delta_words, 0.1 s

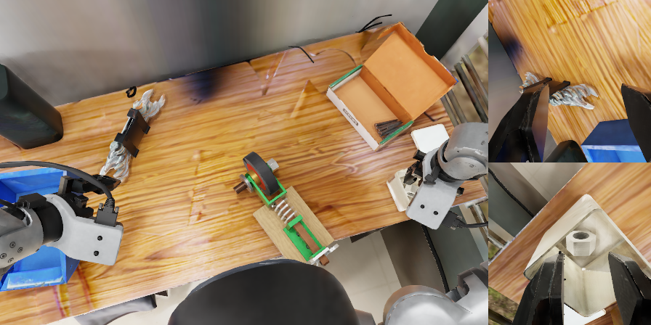R 295 653 175, 1 100 -1, -89 1 46, 33. L -191 553 124, 39 82 41, -29 53 -79, 55. Camera 698, 0 95 31, 100 0 0

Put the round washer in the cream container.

R left 1 up 33 tipaway 0 close 1 L right 0 open 1
